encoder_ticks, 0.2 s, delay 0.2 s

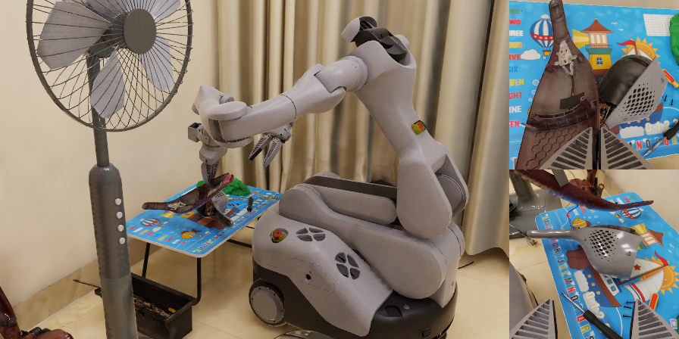R joints 15 -79 -83 -126 55 -33 28, 457 -74 198, 21 64 -74, 95 -30 0, 79. L joints 11 75 45 -123 -146 41 63, 474 199 196, 32 -22 -92, 1 -97 24, 5. Camera -689 1515 875, 56 -76 -34, -81 -59 0
2222,1153,1107,613,2674,1673,2364,79,2169,2897,2558,654,388,2518,2763,5

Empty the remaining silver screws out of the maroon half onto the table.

2222,1153,1107,613,2674,1673,2364,80,2169,2899,2557,652,392,2516,2763,0
